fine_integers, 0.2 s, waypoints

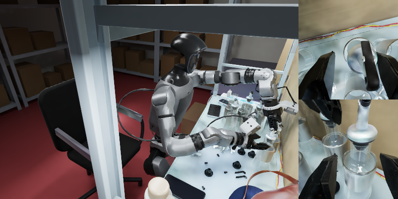R 376 -1 130, 76 62 -21, 63 -78 -2, 51. L 415 92 154, 43 -6 -90, -19 -98 -2, 51. Camera 307 -717 610, -48 75 -46, 84 54 0
37561,-60,12956,-20345,-7039,-16376,5138,41484,9170,15357,30303,-3011,6923,5110

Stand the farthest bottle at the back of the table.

39493,1123,11961,-20525,-7056,-16322,4618,39946,9094,18447,28924,-5446,7826,5650
